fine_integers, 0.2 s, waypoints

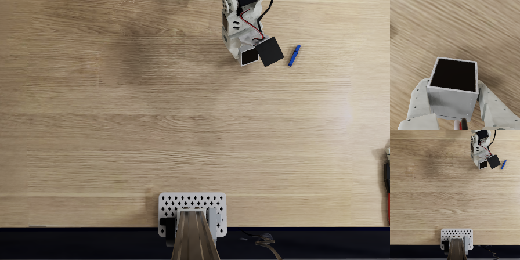R 209 95 44, 21 9 -97, 45 -89 2, 39. Camera 492 -1 777, -16 1 -99, -3 100 1
20939,9521,4428,-30007,-7127,-3531,3949

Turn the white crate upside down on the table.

21144,9767,4764,-29487,-6955,-5581,0
